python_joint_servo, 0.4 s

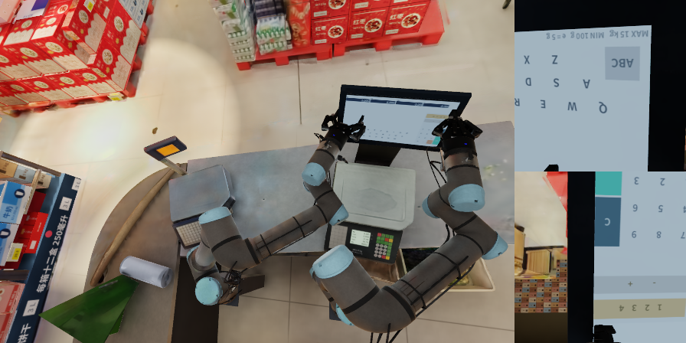R joints 39 -85 97 -177 -46 -9, 642 -602 564, 98 -11 -18, 12 99 2, 0. L joints 33 -54 63 -177 -60 -12, 700 -298 508, 88 -44 -17, 43 90 -10, 88. Camera 144 -199 1398, 33 25 -91, 9 -97 -24
right.servo_j([0.676, -1.484, 1.688, -3.087, -0.803, -0.161])
right.gripper.move(0.000)
left.servo_j([0.572, -0.942, 1.097, -3.097, -1.046, -0.206])
left.gripper.move(0.088)

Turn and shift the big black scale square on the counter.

right.servo_j([0.694, -1.467, 1.665, -3.068, -0.831, -0.157])
left.servo_j([0.590, -0.925, 1.071, -3.080, -1.065, -0.208])
left.gripper.move(0.087)
